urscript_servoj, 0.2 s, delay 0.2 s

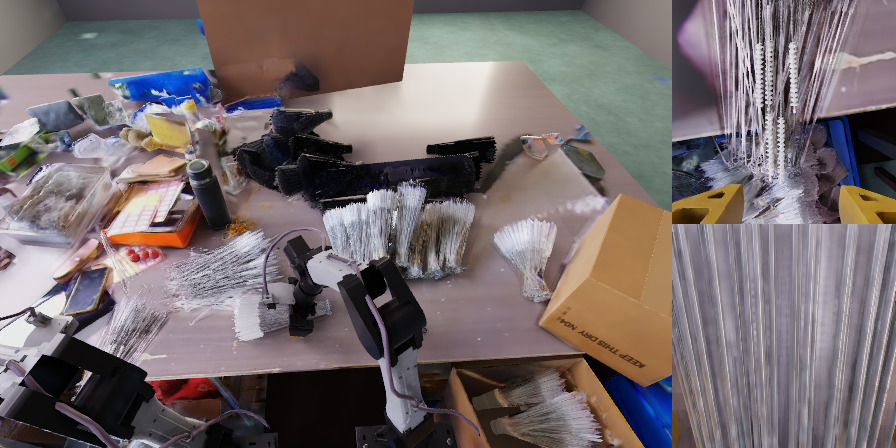R joints 30 113 74 -41 -19 -62, 308 54 20, -4 37 -93, 100 7 -1, 92. L joints 74 101 87 -75 22 82, 149 490 146, 36 -7 -93, -15 -99 2, 40. Camera -119 -34 854, 66 -4 -75, -6 -100 0
servoj([0.5262, 1.9762, 1.2867, -0.7226, -0.3390, -1.0802]) # right
rq_move(5) # right
servoj([1.2927, 1.7627, 1.5253, -1.3074, 0.3813, 1.4365]) # left
rq_move(147) # left

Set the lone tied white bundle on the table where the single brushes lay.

servoj([0.4791, 1.8702, 1.3250, -0.8560, -0.3337, -1.1069]) # right
rq_move(6) # right
rq_move(146) # left
